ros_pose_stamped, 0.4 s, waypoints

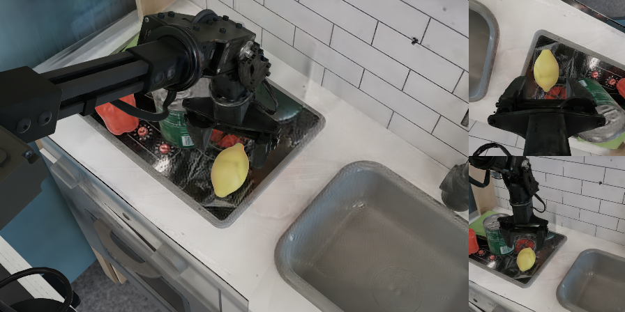R 278 7 64, 3 1 -100, -35 94 0, 51. Camera 23 -205 578, 41 33 -85, 63 -78 0
pose: {position: {x: 0.2776, y: 0.0072, z: 0.0637}, orientation: {x: -0.178, y: 0.984, z: 0.003, w: 0.016}}
gripper: {position: 0.0514}

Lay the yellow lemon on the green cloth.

pose: {position: {x: 0.2742, y: 0.0076, z: 0.0199}, orientation: {x: -0.184, y: 0.983, z: 0.002, w: 0.009}}
